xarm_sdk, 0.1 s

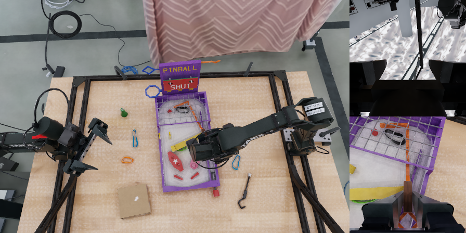R 48 -90 74, 59 21 -78, 37 -93 3, 14. L -84 249 264, -49 -82 29, 87 -47 15, 80. Camera -312 22 997, 43 1 -90, -2 -100 -2
right.set_servo_cartesian([47.9, -89.8, 74.3, 177.6, -38.7, 23.4])
right.set_gripper_position(147)
left.set_servo_cartesian([-84.4, 249.1, 263.6, 27.8, 70.8, -91.7])
left.set_gripper_position(850)

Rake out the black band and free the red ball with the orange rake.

right.set_servo_cartesian([68.0, -89.5, 72.9, 177.3, -38.9, 23.7])
right.set_gripper_position(0)
left.set_servo_cartesian([-84.3, 249.1, 263.5, 27.7, 70.8, -91.7])
